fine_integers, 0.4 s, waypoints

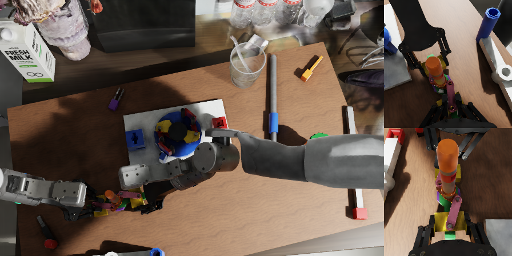R 348 108 85, -2 71 -70, 100 2 -1, 45. L 344 191 118, -24 -66 -71, -94 35 -1, 13. Camera 169 19 1042, 31 -7 -95, -23 -97 0
34762,10767,8500,-17335,-17602,-7173,4498,34447,19068,11831,13848,-20082,5819,1259

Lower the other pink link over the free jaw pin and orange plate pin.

34762,10767,8500,-17344,-17595,-7175,3304,34417,19112,11193,13833,-19898,5711,0
